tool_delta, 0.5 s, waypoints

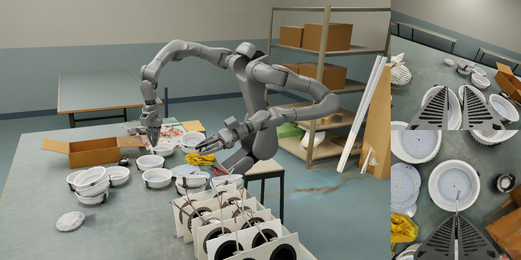R -223 716 1730, 4 100 9, -95 1 32, 2. L 21 627 1447, -89 33 -31, -41 -30 86, 35. Camera 823, 0 34 94, 100 0 0

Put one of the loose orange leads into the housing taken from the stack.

R559490522498502483498 L500500500500500500501
